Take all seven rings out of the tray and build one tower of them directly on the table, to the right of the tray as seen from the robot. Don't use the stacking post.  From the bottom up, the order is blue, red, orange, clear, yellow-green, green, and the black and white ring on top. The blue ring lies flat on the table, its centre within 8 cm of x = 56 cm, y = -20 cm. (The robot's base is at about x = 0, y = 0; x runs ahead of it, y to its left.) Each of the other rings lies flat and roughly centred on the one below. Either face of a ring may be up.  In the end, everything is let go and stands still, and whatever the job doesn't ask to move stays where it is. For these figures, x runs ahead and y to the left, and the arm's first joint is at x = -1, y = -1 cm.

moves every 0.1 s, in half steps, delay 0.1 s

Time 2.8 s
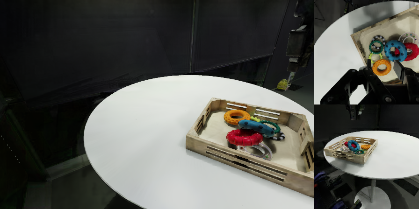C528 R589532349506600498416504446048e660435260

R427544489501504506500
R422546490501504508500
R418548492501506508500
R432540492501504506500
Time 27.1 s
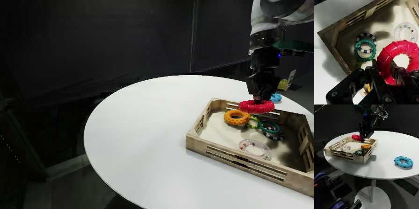C528 R581564356496592461409480463029e641443294

R558498561512494502490
R567500571514494502490
R553500554510494502490
R557502557510494502490
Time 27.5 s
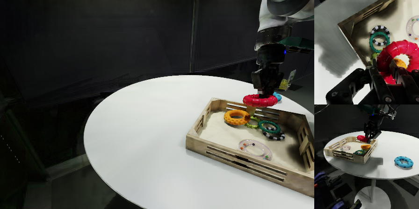C528 R590563366494594466410480462029e643442295

R558502561512494502490
R566504573514494502490
R555504558510494500490
R556506561510494500490
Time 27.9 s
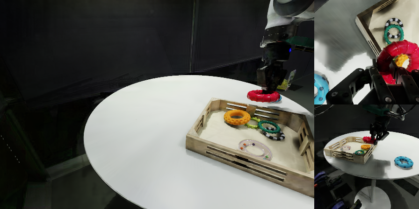C528 R598563374491595471410480461029e645442296

R558508565512494500490
R562510576514494502490
R552510562510494502490
R553514566510494500490
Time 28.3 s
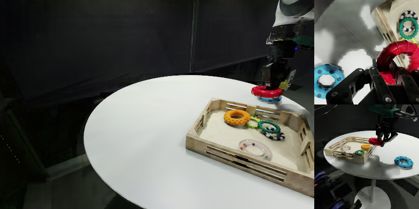C528 R606563382489597477410480460029e647442296

R554518573510494500490
R561520582512494502490
R549520568508494501490
R550522572508494501490
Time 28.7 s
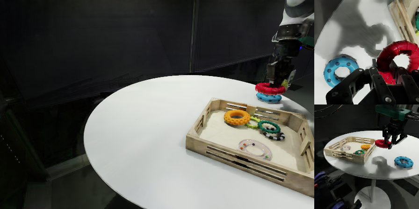C528 R614564390488598482411481459029e649443298

R550522576508494501490
R554524585510494502490
R542520570506496503490
R542524570506496503490
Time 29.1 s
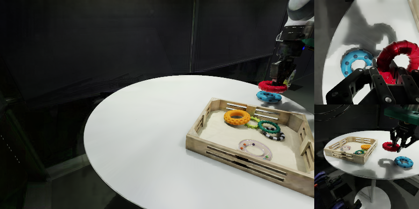C528 R621566397487598486411482458029e650444301

R540524570506496503490
R538524570506496503490
R532524560504496503490
R525528553504496503490
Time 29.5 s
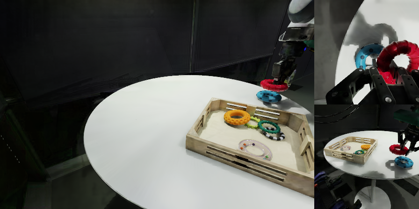C528 R628567405486598490411483457029e651447305

R520530546504494503490
R515530541502494500490
R514528537
R510526534
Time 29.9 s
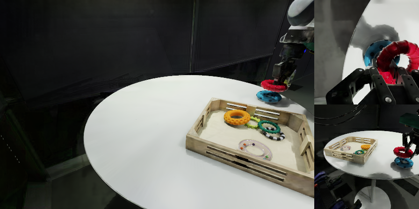C528 R632570410485598491412482457029e651449309

R507526530
R504528525
R502530521
R502528521
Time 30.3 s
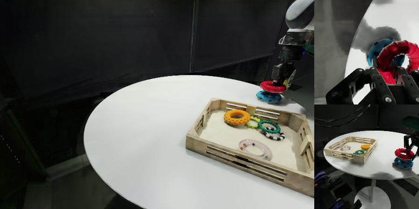C528 R633572411485598491412483457029e651450311

R503522519
R501516518
R501512518
R501512518
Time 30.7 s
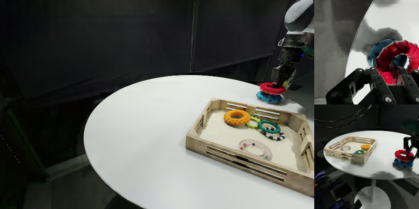C528 R633574411485598491412483457029e651451312

R501512518
R502512514
R502510511
R499506506
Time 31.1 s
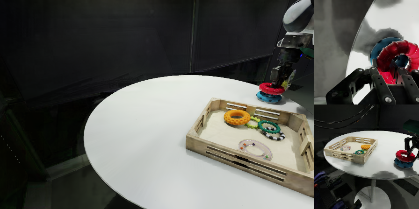C528 R633575413485598492412483455029e651452313

hold
R496496497
R497494495
R497494493
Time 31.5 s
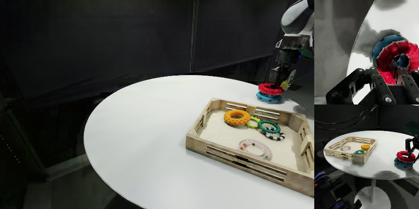C528 R633576414485599492412483455029e650453315

R499496492
R501496492
R501496492
R501496494
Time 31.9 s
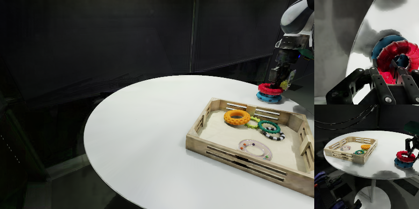C528 R633576414485599491413483455029e650453315

R501496494
R499496496
R501496496
R501496496
R501498496
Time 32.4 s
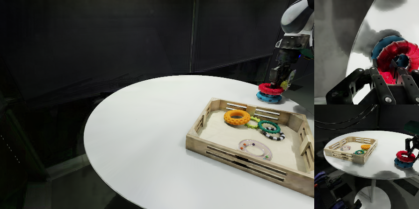C528 R633576414485598491413483455029e650453314

hold
hold
R501502496
hold
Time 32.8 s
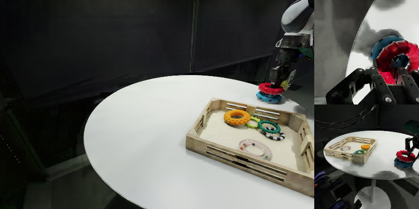C528 R633575414485598491413483455029e650453314

hold
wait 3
R500504500
R502508500503502496490
R502508500503502496516
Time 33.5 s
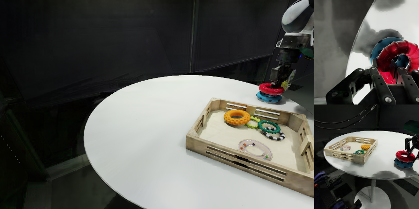C528 R633576413485598491412482455029e650453314

R502506502503500496516
R501504504503500496516
R501502504503500496510
R501502504
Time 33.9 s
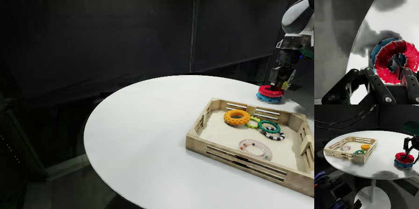C528 R633576413485598490412482456044e650453314

R501502504
R503504505
R504504503
R506502501
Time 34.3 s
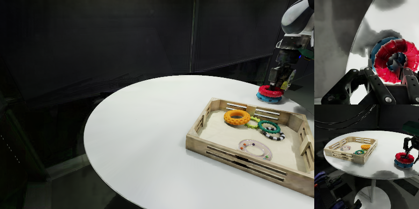C528 R633576413485599491412483456045e650453314

R504502501
hold
hold
R504480503
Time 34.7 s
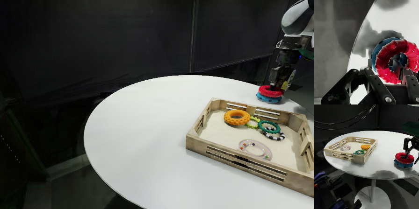C528 R633576413487599492412484455045e650452313

R505460505
R494434497500498498500
R480414486499496496500
R455424466497494495500
R435442452495494493500
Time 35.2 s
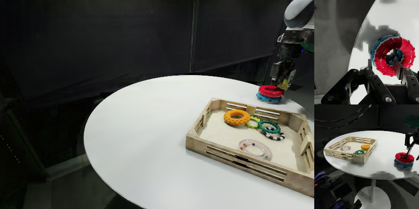C528 R633571414488599493412486455045e650450311

R425464440495494493500
R422482434495494491500
R423492432495494491500
R423494432495494491500
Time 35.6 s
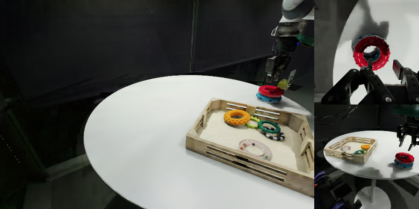C528 R621563407493600493413490452045e648446304

R424498436495494491500
R424498438498494489500
R424500438498494489500
R423502440498494489500
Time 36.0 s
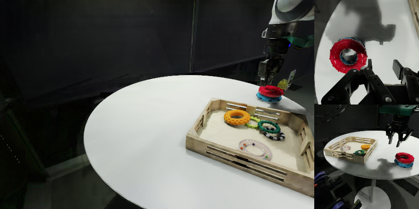C528 R611563399498600492414494449045e645445301

R423502440498494489500
R423504442498494489500
R425504442498494489500
R425506440498494489500
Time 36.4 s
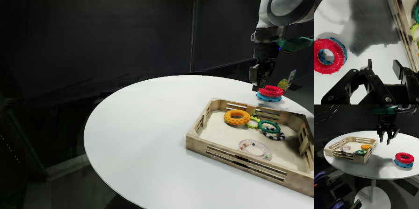C528 R597564389505600492416500446045e641444298

R425506440496494489500
R427508440496494489500
R427508442496494487500
R426512446496494487500
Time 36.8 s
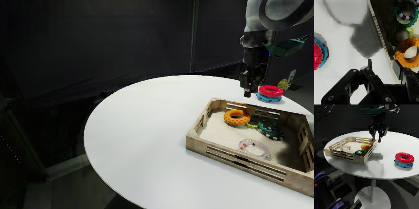C528 R585565381509599493418504443045e638444296

R424518446494496487500
R425520452494496489500
R430520461494496489500
R449514479495498491500
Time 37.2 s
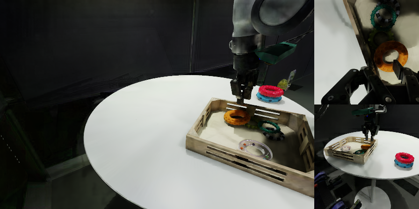C528 R574567371514599494420508441045e634445294

R456514484495498491500
R464512487495500493500
R466512488495500493500
R468510488495500493500
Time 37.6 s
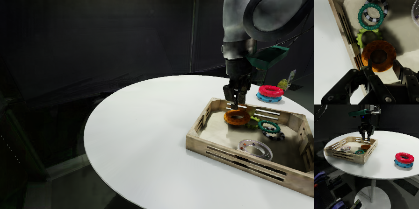C528 R568569367517598494421510440045e631446295

R469510491495500495500
R476508496495500495500
R480510497495500495500
R482512497495500495500
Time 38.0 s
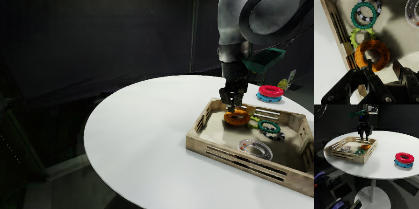C528 R565570365517598494421510440045e629447295

R483514495495500495500
R481516495495500495500
R482514497494500497500
R486510500494500497500
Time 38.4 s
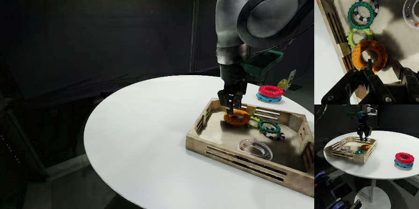C528 R563571364518598494421511439045e628447295

R487506504
R489504504
R489504504
R489504504
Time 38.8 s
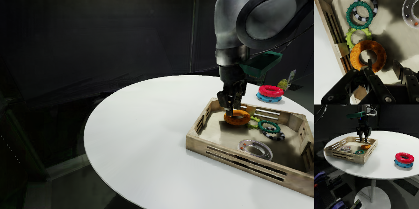C528 R563572364518598494421511439045e628448296

R491504503
R493504503
R498502502
hold
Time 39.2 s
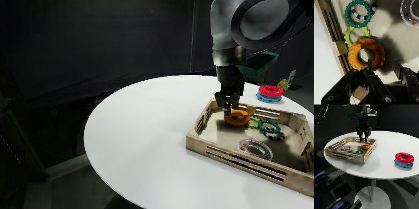C528 R561572364520598492422511439045e626449297

hold
hold
R501498496
R501498496
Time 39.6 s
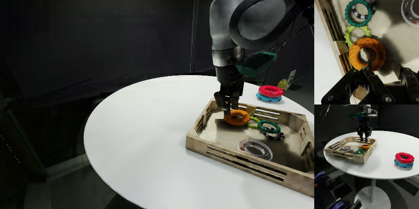C528 R562573365520598492421511439045e626449298

R501498496
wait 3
R505512495504500503500
R508526491507500505500
R508536489507500505500
R510542492507500505500
R511538496506500503500
R508534499506500503500
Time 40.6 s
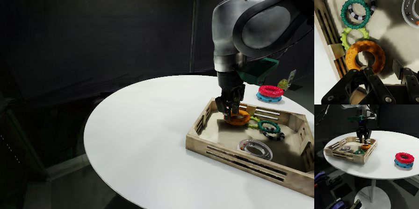C528 R562577363518598492421510439045e626449298

R507530505506500501500
R505530507506498501500
R504526511506498501500
R504524511506498501500
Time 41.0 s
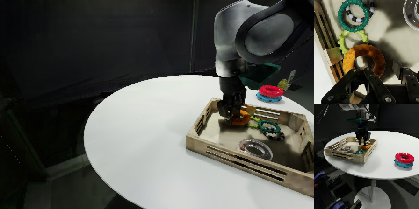C528 R563580361518598492421510439045e626450298

R504518513506498501500
R504514513506498501500
R504512513506498501500
R502512513506498501500
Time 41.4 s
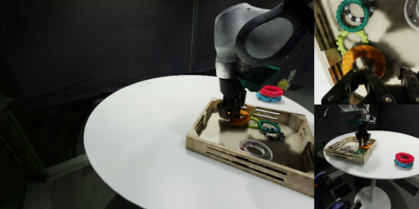C528 R563581361518598492421510439045e626450298

R502512513506498501500
R504510511
R503508509504500501460
R501504504502500500460
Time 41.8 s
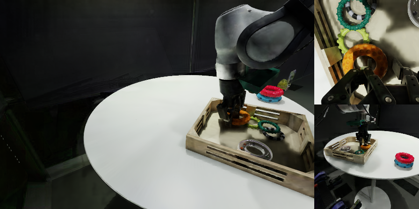C528 R563583362517598494421510439044e626450299

R500500502502500500460
R500498500500500500467
R500498500500500500475
R500498498500500500475
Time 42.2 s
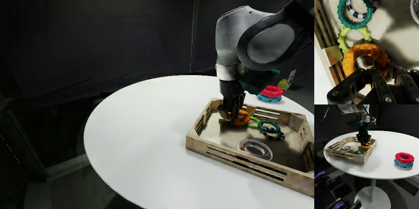C528 R564583363517598495421510439025e626450299

R498498498500500500475
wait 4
R495488493
R490480488
R492452490
R495428493
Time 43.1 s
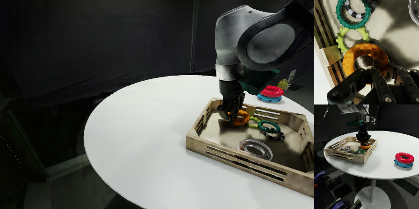C528 R563582362517598495422511439025e626450298

R506394499500502502490
R517370505
R539382519499502504490
R558406530497500506490
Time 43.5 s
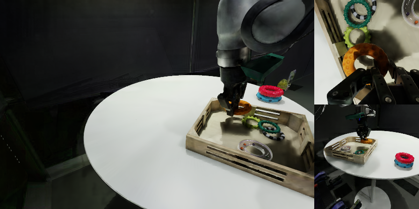C528 R562573363516599497421511439025e629447295

R574432539495498507490
R586464542493498507490
R588482542493498507490
R586492542494498509490
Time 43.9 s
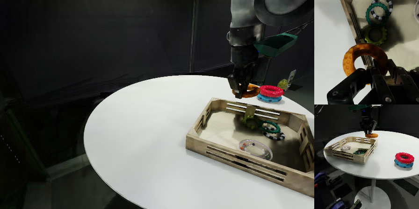C528 R570560371514599499420511441025e636443291

R558494527495498507490
R554496528496496510490
R555498532498496512490
R564500542498496512490
